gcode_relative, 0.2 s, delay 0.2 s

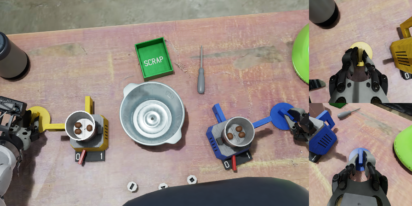R 353 -374 41, 69 57 -45, 64 -77 1, 11. L 411 357 37, 66 -24 -71, -33 -94 0, 12. Camera 194 27 1082, 22 -2 -98, -9 -100 0

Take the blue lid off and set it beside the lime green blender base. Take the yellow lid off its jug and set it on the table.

T1 G91 G1 X0.3 Y-1.3 Z0.8 A0.0 B0.0 C0.0 S37.6
T2 G91 G1 X-0.2 Y0.1 Z0.1 A0.1 B-0.1 C0.1 S38.1
